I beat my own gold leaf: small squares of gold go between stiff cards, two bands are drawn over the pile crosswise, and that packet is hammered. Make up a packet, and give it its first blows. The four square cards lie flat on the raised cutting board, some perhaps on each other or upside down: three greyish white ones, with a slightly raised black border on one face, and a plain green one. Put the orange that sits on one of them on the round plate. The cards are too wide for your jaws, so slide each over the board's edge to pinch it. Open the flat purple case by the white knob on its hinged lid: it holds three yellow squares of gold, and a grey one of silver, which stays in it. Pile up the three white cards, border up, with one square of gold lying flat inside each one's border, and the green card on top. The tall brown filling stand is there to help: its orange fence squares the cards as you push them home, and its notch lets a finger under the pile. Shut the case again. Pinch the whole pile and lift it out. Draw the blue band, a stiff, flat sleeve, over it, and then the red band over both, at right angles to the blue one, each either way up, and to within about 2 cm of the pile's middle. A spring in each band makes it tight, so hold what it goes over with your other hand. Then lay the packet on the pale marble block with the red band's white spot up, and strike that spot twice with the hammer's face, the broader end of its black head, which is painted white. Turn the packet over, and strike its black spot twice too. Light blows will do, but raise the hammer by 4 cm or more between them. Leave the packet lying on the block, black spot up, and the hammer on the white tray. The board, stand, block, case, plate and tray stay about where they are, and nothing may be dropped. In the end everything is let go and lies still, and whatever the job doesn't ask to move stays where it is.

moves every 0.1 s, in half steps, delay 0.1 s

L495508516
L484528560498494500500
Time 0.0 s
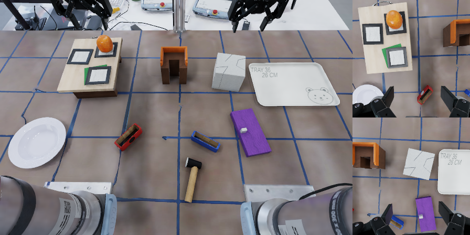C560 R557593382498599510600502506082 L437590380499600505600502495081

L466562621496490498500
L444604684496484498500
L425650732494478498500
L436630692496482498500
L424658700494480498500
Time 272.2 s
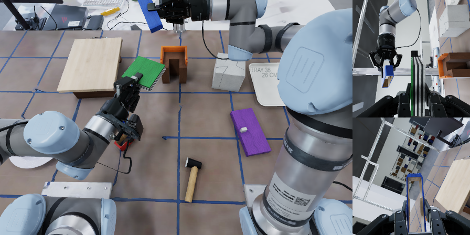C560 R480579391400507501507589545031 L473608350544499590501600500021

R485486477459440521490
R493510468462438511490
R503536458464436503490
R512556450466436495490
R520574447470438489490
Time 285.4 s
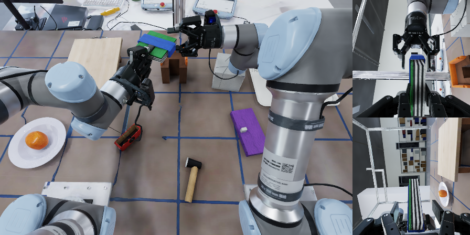C560 R493599382400500497500600500062 L482600371547500589502600498021

R550498432500566500500
R552498430500562500500
R550498430500554500500
R546498435502548500500
R540498445502538500500
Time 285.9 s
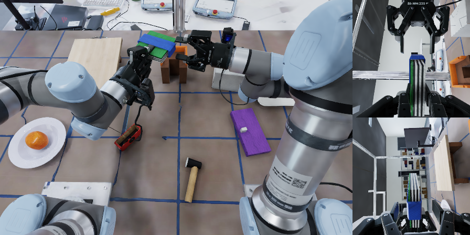C560 R500600373405500530500600500062 L482600371547500589502600498021

R531498459502528500500
R521498473500518500500
R513498484500510500500
R506498492
R502498496
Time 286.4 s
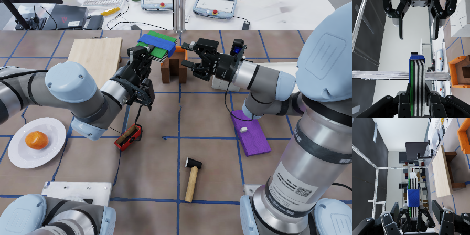C560 R505600367410500543500600500062 L482600371547500589502600498021

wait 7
R498500502
R494500502
R486500508
R480500511
R480502511
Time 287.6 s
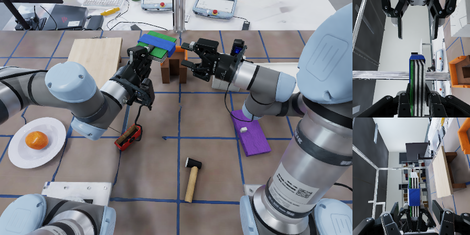C560 R504599367410500544500600501062 L482600371547500589502600498021

R478502511
R478502511
R478502513
R482502509
R482504509
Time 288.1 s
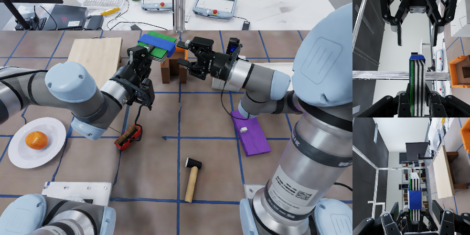C560 R501599368410500544500600501062 L482600371547500589502600498021

R484504509
R484504509
R484502509
R486502510
R486502508
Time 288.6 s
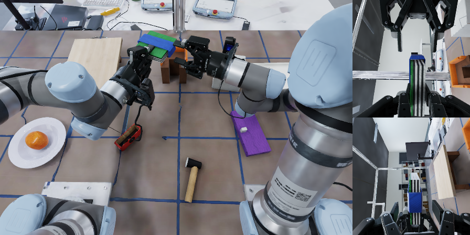C560 R498599369410500544500600501062 L482600371547500589502600498021

R488502508
R488504508
R490504508
R490504508
R490502506
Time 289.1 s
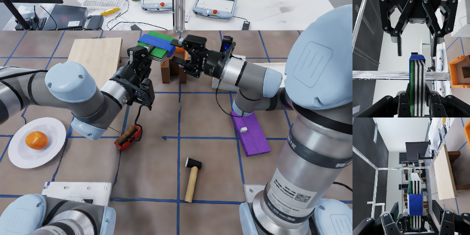C560 R496599370410500544500600501062 L482600371547500589502600498021

R492502506
R492502506
R494504506
R494504506
R494504506
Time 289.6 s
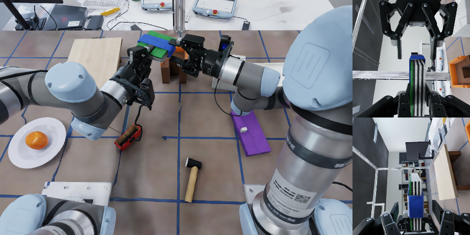C560 R495599371410500544500600501062 L482600371547500589502600498021

R492504506
R492502504
R492502504
R494502504
R494502504
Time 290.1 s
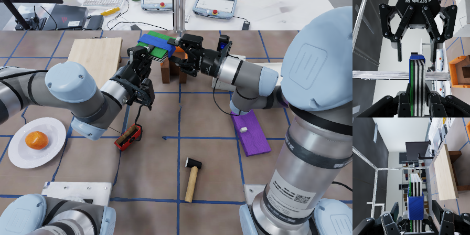C560 R494599371410500544500600501062 L482600371547500589502600498021

R494504504
R496504504
R498504504
R498504502500500500460
R500504502500500500460
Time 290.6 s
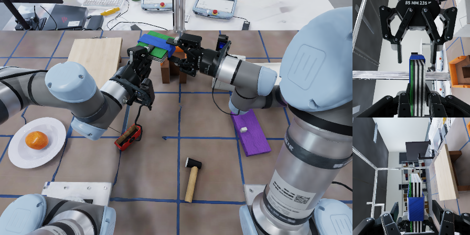C560 R493599372410500544500600501062 L482600371547500589502600498021

R500502502500500500460
hold
R500500500500500500460
R500500500500500500460
R500500500500500500470
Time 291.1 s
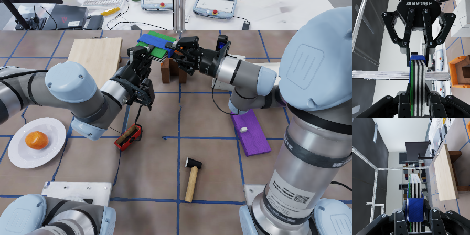C560 R493599372410500544500600501031 L482600371546500589502600498021

R500500500500500500470
R500500500500500500470
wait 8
L502500500498500500540
L502500500498500500540
L500500500498500500540
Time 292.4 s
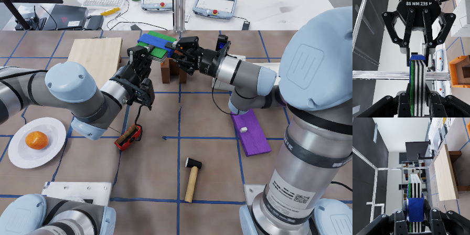C560 R493599372410500544500600501031 L482600371546500589502600498021

L500500500500500500540
L500500500500500500535
L500500500500500500521
L500500500500500500507
hold
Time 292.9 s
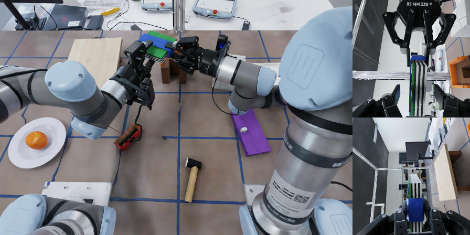C560 R493599372410500544500600501031 L482600371547501588502600498061

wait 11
L487498482
L462494439
L441498396
L440502384
L453504406
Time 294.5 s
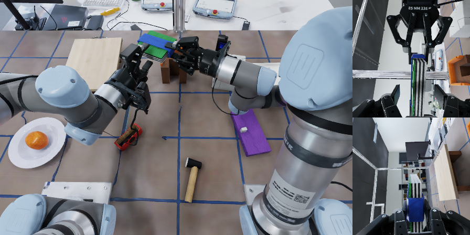C560 R493599372410500544500600501031 L479599365547501588502600498062

L470506437
L485506466
L493504484
L496502492
L498502496
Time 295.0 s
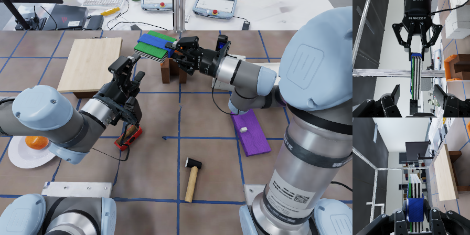C560 R493599372410500544500600501031 L474599356547501588502600498062

hold
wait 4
L500504504496500498500
L496522508486498494500
L492546514468494489500
L483576517451488480500
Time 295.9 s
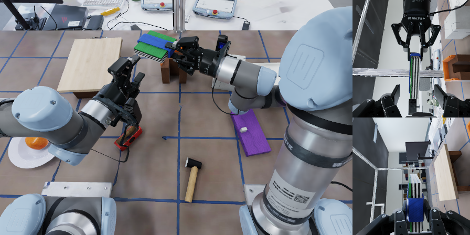C560 R493599372410500544500600501031 L474601356546502589503600496062

L477610519429482474500
L472640513411476469500
L466664503395468467500
L458682487383460466500
L453690466375450468500
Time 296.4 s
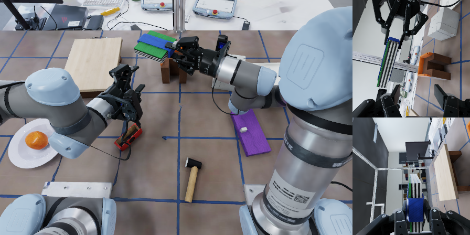C560 R493599372410500544500600501031 L470618358540530587519590460062

L448690444371442474500
L442682422371436480500
L439664404372432490500
L435642390376432498500
L436616386384434508500
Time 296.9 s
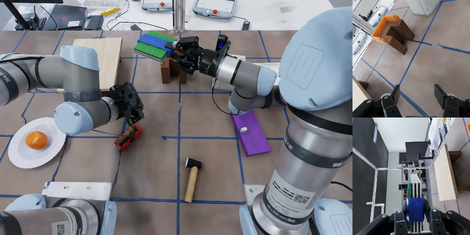C560 R493599372410500544500600501031 L462646349525576559547544424062

L438590386393438515500
L441564394405444519500
L449544408419452521500
L456526425435462520500
L468514447453474517500
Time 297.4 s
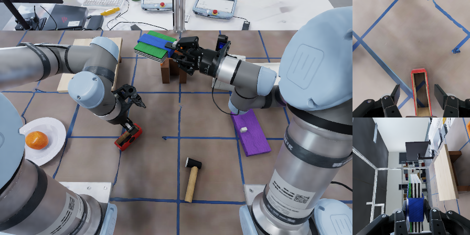C560 R493599372410500544500600501031 L453660333507599516569507428062

L479506467470484511500
L489502482484490507500
L494502492492496504500
L498500496
hold
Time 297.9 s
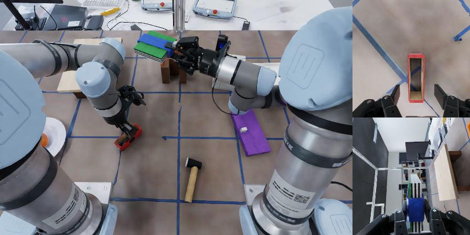C560 R493599372410500544500600501031 L450661328500600500576500435062

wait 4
L500504500
L500508502
L500518502
L500526500
L500536498
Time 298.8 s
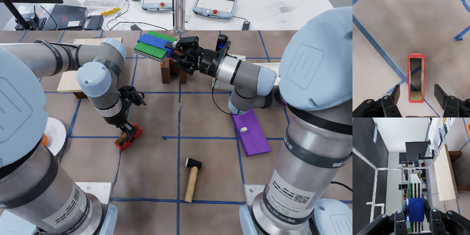C560 R493599372410500544500600501031 L450662328500600500576500435062

L500540498
L500544498
L500546498
L500546498
L500546498
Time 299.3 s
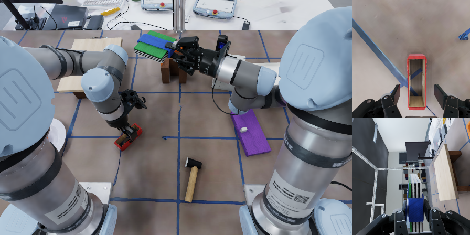C560 R493599372410500544500600501031 L450667328500600500576500435062

L500534498
L500530498
L500526498
L500522498
L500518498
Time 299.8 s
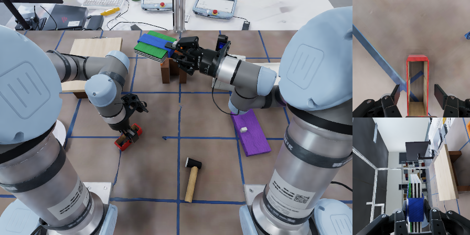C560 R493599372410500544500600501031 L450673328500600500576500435062

L500512498
L500508498
L500504498500498500460
L500502498500498500460
L500502498500498500460
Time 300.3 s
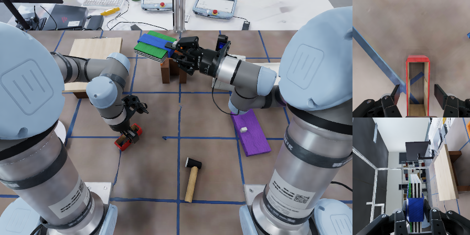C560 R493599372410500544500600501031 L450674328500600500576500435062

hold
L500500500500500500460
L500500500500500500462
L500494502500500500462
L500494502500500500462
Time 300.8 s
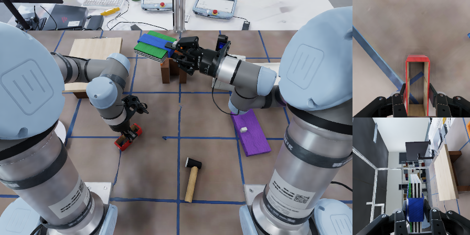C560 R493599372410500544500600501031 L450674327500600500576500435038

L500494504
L500494504
L500496504
L500496504
L500492504
L500490502
L500480502
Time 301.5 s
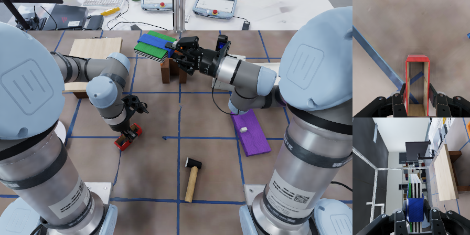C560 R493599372410500544500600501031 L450674328500600499576500435038

L500472502
L500464502
L500460502
L500458500
L500456500
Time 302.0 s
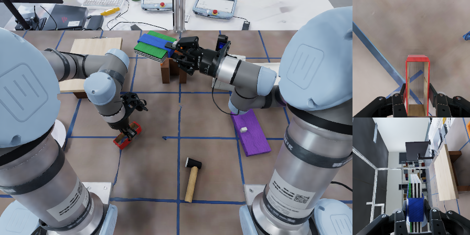C560 R493599372410500544500600501031 L450670328500600500576500435038

L500462500
L500470500
L500480500
L500488502
L500492502
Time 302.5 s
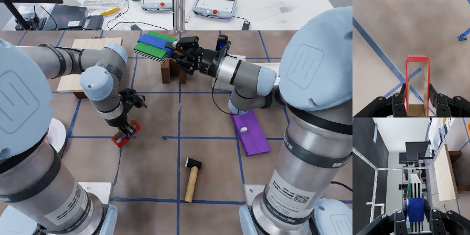C560 R493599372410500544500600501031 L450665328500600500576500435038

L500496502
hold
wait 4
R498500504
R496500514500492500490
R491502530500484500490
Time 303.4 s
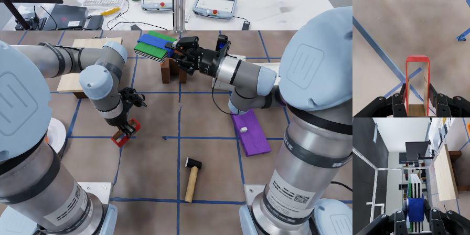C560 R493599372410500544500600501031 L450664328500600500576500435038

R490506548498474500490
R492508564498462500490
R498510576498452500490
R509512582500444500490
R525516585500436500490
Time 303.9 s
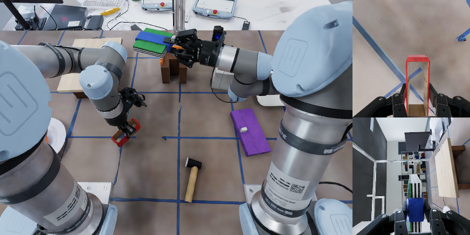C560 R492600379404500530500600501031 L450664328500600500576500435038

R545518581500432500490
R568522576500426500490
R590524567498424500490
R612524556498424500490
R631526544498426500490
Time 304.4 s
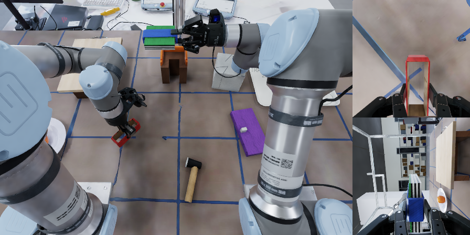C560 R498602391400500494500600501031 L450664328500600500576500435038

R643526533500428500490
R649526521498432500490
R646524513500438500490
R636522506498448500490
R616518504498458500490
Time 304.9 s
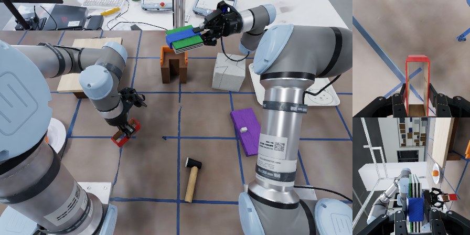C560 R518605396409500459500600501031 L450664328500600500576500435038

R588514501498468500490
R558510500498480500490
R536508501500488500490
R520506501
R510504502
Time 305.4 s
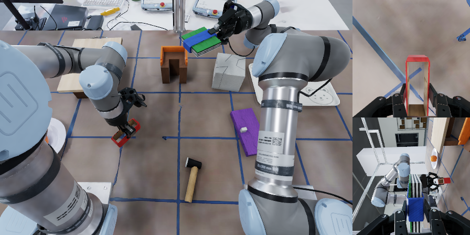C560 R530607396417500445500600501030 L450664328500600500576500435038

R506504502
R504502502
hold
hold
hold
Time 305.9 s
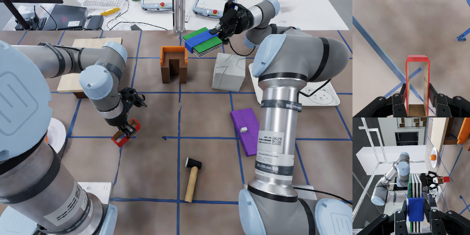C560 R531607396417500444500600501030 L450664328500600500576500435038

hold
L504500504502502498490
L515502517508506494490
L531504539518512487490
L552502566533520477490
L573496592547530469490
L592484619561540464490
L608466642575552460490
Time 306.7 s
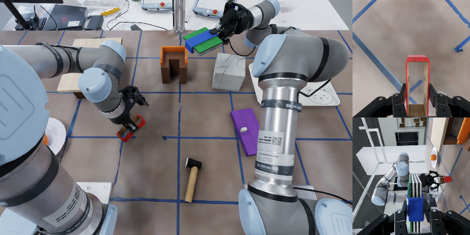C560 R532607396417500444499600501030 L456665335509599511571501430038

L621442658587560461490
L629412666601568463490
L633382666611576468490
L633352658621580474490
L630326642629582482490
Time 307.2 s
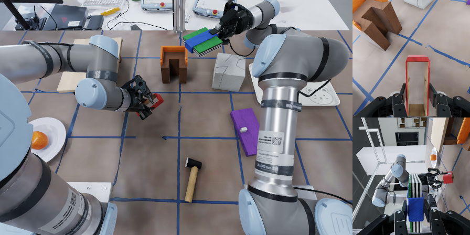C560 R531607396417500444499600501030 L474656358537581546549525416038

L622306618634582490490
L613294592638578496490
L602292563638574504490
L589298535634566508490
L576314512626560512490
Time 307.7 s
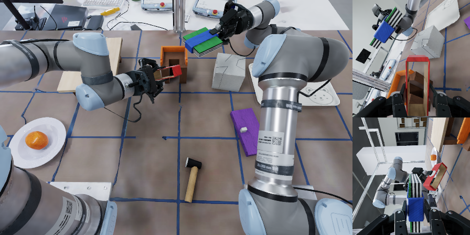C560 R531607396417500444499600501030 L492629376565537566519576438038

L562336496616550516490
L551362484600542515490
L539390479582532515490
L527420481560522510490
L516450487540514507490
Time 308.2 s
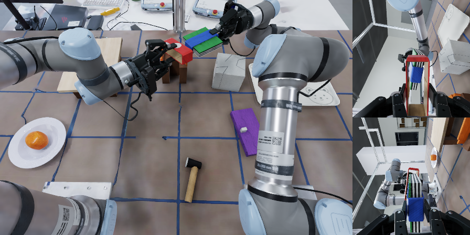C560 R531607396417500444499600501030 L501605377581506559503599486038

L510470492524508505490
L504484496512504502490
L502492498506502502490
L500494498
L500496498
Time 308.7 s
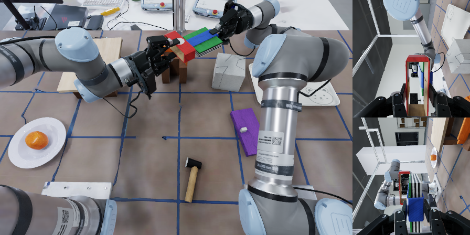C560 R531607396417500444499600501030 L503601375583501556500600498038

L500496500
hold
hold
hold
hold
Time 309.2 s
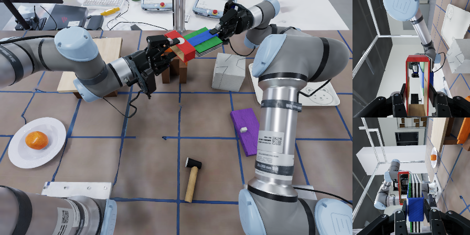C560 R531607396417500444499600501030 L503600375583501555500600499038

hold
R498498500
R498496498
R496488496
R494482494
R492474492500498502490
R490470492
R488466492502498502490
R488466490
R488468490502498502490
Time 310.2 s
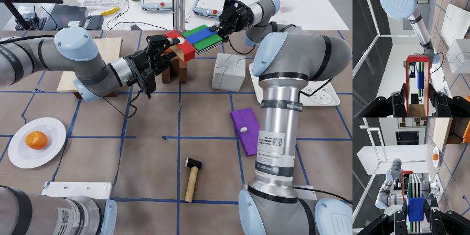C560 R530604395418500443499600501030 L503600375583501556500600499038

R486472488
R488480490
R488488492
R490494494
R492498496
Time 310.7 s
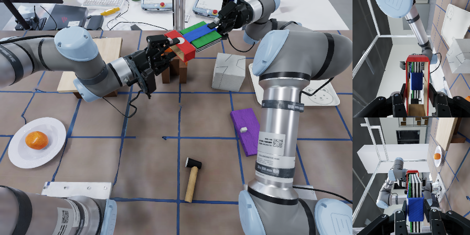C560 R528600394418500443498600502030 L503600375583501556500600499038

R496498498
R498500498
hold
hold
R498500498
R496500498
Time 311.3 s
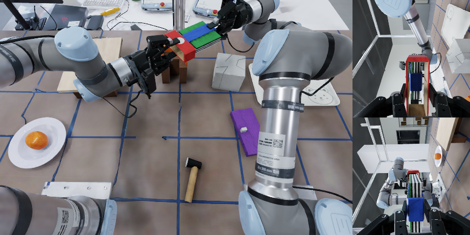C560 R528600393418499443498600502030 L503600375583501556500600499038

R494500496
R492500496
R488500494
R488500492
R486500492
